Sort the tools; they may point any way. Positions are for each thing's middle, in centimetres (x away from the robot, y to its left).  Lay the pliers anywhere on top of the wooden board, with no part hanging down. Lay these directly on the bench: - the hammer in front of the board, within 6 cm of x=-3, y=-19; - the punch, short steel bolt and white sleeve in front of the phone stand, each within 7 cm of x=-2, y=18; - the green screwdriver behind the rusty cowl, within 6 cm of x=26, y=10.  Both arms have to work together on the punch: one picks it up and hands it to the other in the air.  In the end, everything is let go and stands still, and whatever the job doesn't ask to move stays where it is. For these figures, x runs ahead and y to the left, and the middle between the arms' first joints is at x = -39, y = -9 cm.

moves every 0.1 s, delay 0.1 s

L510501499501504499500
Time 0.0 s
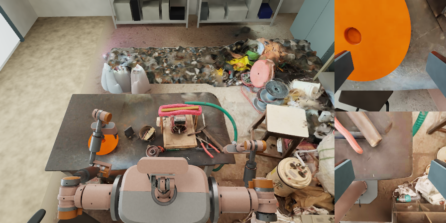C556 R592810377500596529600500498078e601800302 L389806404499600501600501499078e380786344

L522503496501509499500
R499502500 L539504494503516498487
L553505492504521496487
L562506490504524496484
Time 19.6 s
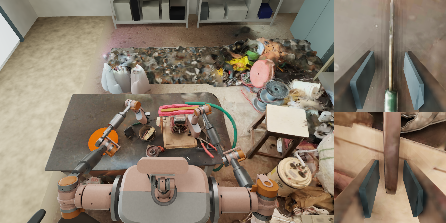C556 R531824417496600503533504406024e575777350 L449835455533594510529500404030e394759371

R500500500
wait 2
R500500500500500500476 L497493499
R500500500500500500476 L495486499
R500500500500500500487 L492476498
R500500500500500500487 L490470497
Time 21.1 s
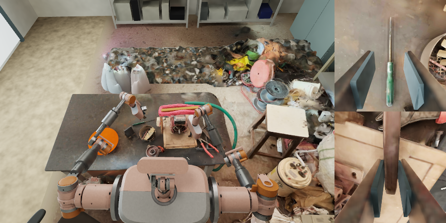C556 R532817411496600503534504406013e578778349 L445814453534594510528500404030e385756372

hold
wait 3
R503500491
R506500482
R504499473501487501490 L496498492
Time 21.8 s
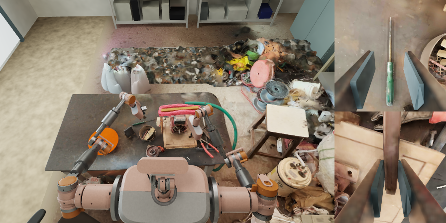C556 R533817408496600503533504406013e580780347 L445814453534594510529500404030e384757372

R501498468502474503490 L491495485500502499500
R496498474503468504490 L482492471500504499500
R493497482504465504490 L475488460500505498500
R490497487505465504490 L474488451500506498500
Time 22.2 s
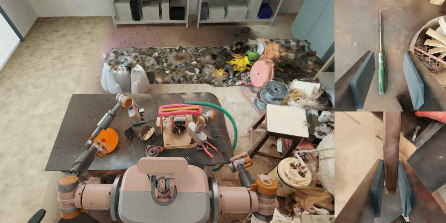C556 R531816397490599504571510430013e586784343 L439810442535593508524500403030e375763366

R490498489505465504490 L476488447500506498500
R489500489505465503490 L489493442500507497500
R489501489506465503490 L500498440500507497500
R489502489507465504490 L516504443500507497505
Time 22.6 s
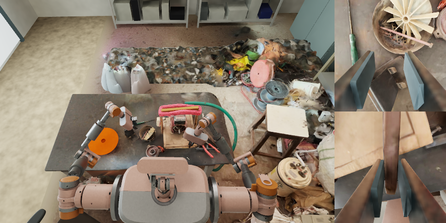C556 R526816393482598504596518477013e592784342 L433806420539592505515499401030e363772355

R490503489507465504490e511503495 L526508446500507497505
R490505489508466503490e510504494 L535510449500507497500
R489505489509466504490 L539510452500507497500e516524479
R489506489510466504490 L546508459501507497500e525521486
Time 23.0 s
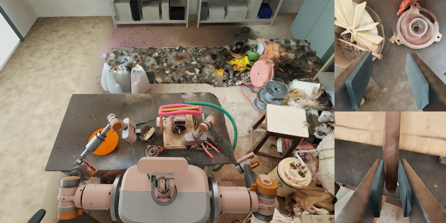C556 R521817389474596506592523531013e597784341 L445810399543590501506498400035e364780347

R491508490510466503490 L552505465501507497500
R491509490511466503490 L557501475500507497500
R491509490512467503490 L560499482500507496500
R491510490512467504490 L562499487501506497500
